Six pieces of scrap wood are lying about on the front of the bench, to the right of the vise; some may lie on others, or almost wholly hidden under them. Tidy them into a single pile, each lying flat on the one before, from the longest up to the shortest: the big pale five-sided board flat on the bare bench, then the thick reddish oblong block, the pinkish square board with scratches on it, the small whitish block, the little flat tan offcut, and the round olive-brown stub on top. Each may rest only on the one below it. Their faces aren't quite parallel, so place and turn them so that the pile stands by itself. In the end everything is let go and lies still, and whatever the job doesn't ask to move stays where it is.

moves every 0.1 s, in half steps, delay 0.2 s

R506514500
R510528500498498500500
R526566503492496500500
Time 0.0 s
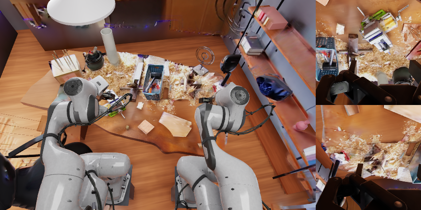C559 R578704376502588547400499505089e557658228 L430705382503589545400501504088e437658233

R540600508488494499500
R558636511482490499500
R569662513474488497500
R575676514468484496495
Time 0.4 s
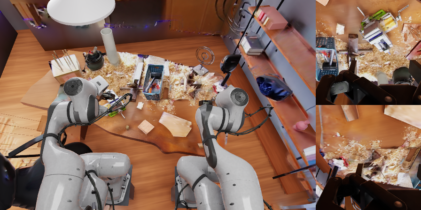C559 R581715376500591542400498503089e559654232 L430705382503589545400501504088e437658233

R579680516464482494495
R581682518460480494494
R583684520458480492500
R585682522458480492500
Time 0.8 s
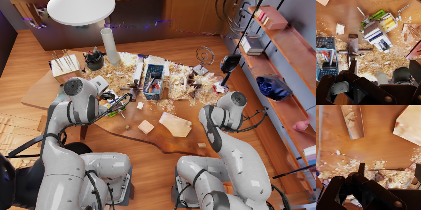C559 R589741376497596528400498496084e563643250 L430705382503589545400501504088e437658233

R585682528460480490500
R583672530466482490500
R579662532470484491500
R565626529480490493500
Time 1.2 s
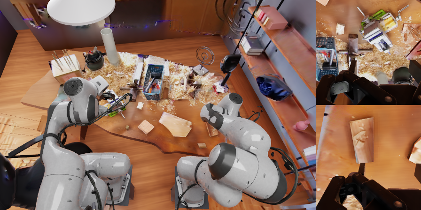C559 R599767376497600509401498488083e568633280 L430705382503589545400501504088e437658233

R553592527486492493500
R537552524494494496500
R523522521
R515504519
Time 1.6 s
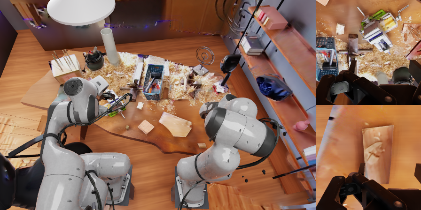C559 R605784377499600499401499484083e570633305 L430705382503589545400501504088e437658233

R509494516
R507492514
R505494512
R502496506
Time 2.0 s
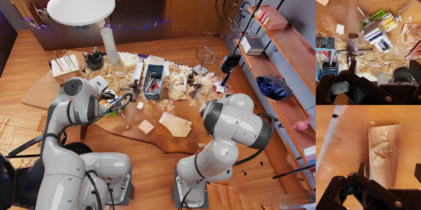C559 R607784379500600499401500483083e569634310 L430705382503589545400501504088e437658233

hold
hold
hold
hold
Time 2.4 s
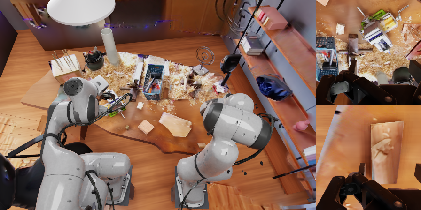C559 R607784380500600500401500483083e569634310 L430705382503589545400501504088e437658233

R502510502 L508514500500498500500
R504518506 L516526501498496500500
R506544506 L540566500494488500500
R506566504 L562598501492480500500
R502578498 L584634502486468499500
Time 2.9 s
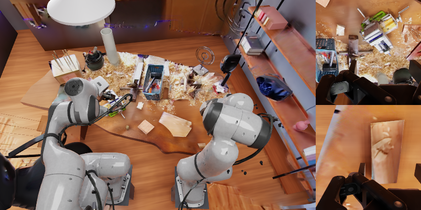C559 R608785380499600502401499483083e569635313 L431708382502590544400501503088e438657234

R500582492494496498500 L598656503482458497500
R502562494494498498500 L604666503476448495500
R506538496 L606670503472442495500
R506518502 L608670505470438491500
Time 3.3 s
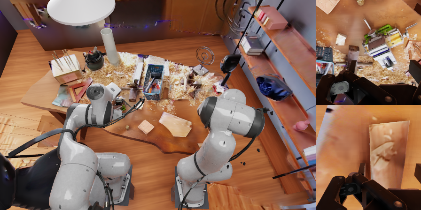C559 R607795379500600500402500483083e568638321 L443728381495593536401500486088e442651241

R504506504 L610672507469436488500
R502502504 L610674509469436484500
R502502504 L611674514469436480500
L617672518473438479500
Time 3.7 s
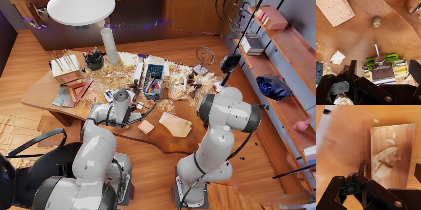C559 R607797379500600500402500483083e568640325 L457753379489597520410499457088e448640261

L621674518473442477500
L621668516477450479500
L615658516481458481500
R498502500500498500460 L595624517487470483500
